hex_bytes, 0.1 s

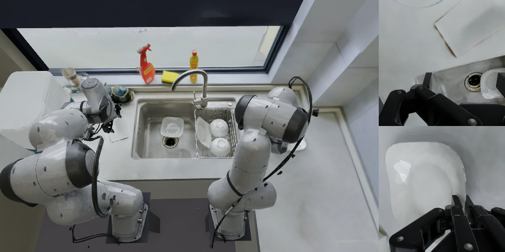R 528 1175 521, 56 83 5, -82 56 -7, 11. L -383 1036 541, 1 100 -1, 26 1 96, 89. Camera 1421, 1 89 46, 100 -1 0

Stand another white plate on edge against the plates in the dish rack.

802806801800800800FFF800800800800800800010
